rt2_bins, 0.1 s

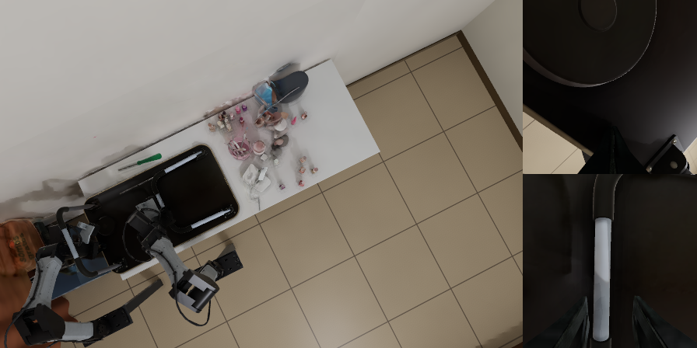R 308 -173 60, 43 -13 -89, 4 -99 16, 38. L 293 115 23, -17 -40 -90, -51 -74 43, 0. Camera 161 -524 1466, 8 -5 -100, -44 -90 1

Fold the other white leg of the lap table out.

0 128 129 128 127 127 128 155 128 128 128 128 128 128 255
